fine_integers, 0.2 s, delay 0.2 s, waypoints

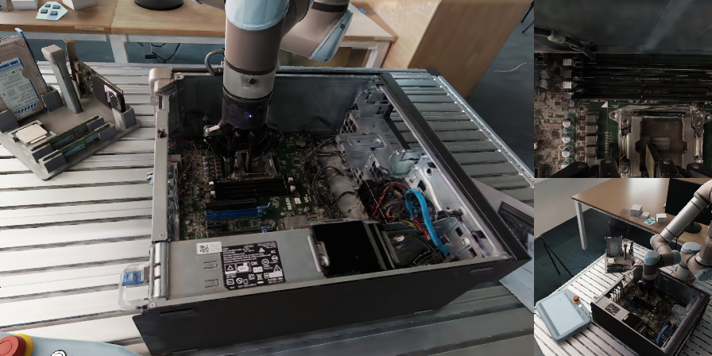R 344 -81 40, 0 0 -100, 0 100 0, 28. Camera 766 -171 493, -63 22 -75, 19 97 13
34383,-8107,3970,34,31381,1,2819

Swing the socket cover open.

34311,-8132,3918,59,31396,19,0
